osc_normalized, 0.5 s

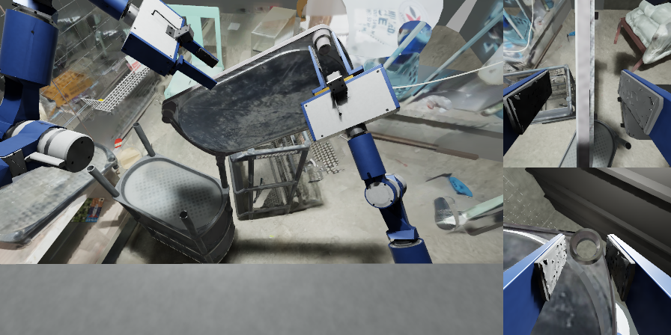R 584 -148 1257, 85 30 43, -1 -81 58, 38. L 615 92 1182, 5 -73 -68, -100 -2 -5, 70. Base. Camera 117 -1 1512, 57 -1 -82, 0 -100 1

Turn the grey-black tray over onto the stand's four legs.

[0.000, 0.000, 0.000, 0.000, 0.000, 0.000, 1.00, 0.016, -0.276, -0.209, -0.022, 0.026, -0.013, -0.63, 0.000, 0.000, 0.000]
